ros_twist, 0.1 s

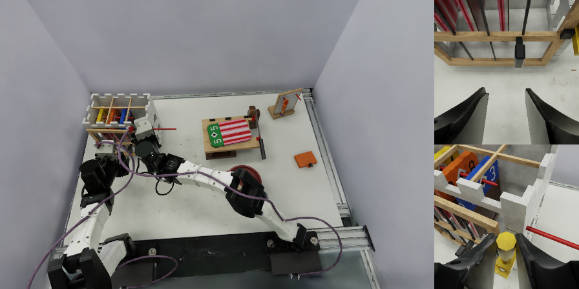R 397 232 228, 92 38 -12, 37 -93 -4, 19. L 335 335 150, 92 -7 -37, -8 -100 0, 40. Camera -99 -21 995, 49 -3 -87, -7 -100 -1

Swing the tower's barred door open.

right_twist: {linear: {x: 0.000, y: -0.001, z: -0.008}, angular: {x: 0.00, y: 0.04, z: 0.00}}
right_gripper: {position: 0.000}
left_twist: {linear: {x: 0.000, y: 0.000, z: 0.000}, angular: {x: 0.00, y: 0.00, z: 0.00}}
left_gripper: {position: 0.040}
